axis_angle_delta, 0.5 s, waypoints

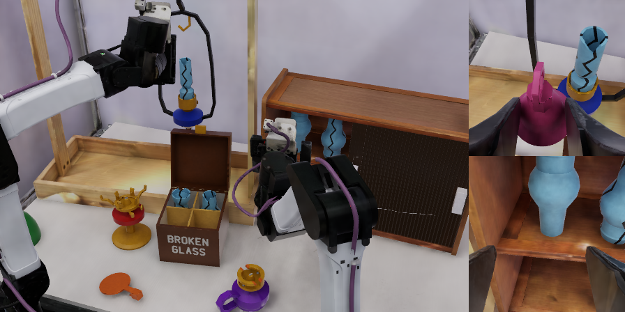R 453 -97 223, 98 6 17, 6 -100 1, 74. L 431 189 393, 94 29 -20, 28 -96 -6, 35. Camera -545 -301 884, 79 26 -55, 31 -95 0

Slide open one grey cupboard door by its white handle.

right position: 0.6 -0.1 1.3; rotation: 0.53 -0.85 0.03 2.1; gripper: 7.5
left position: -1.9 4.1 -5.5; rotation: -0.39 0.01 0.92 8.1; gripper: 2.3
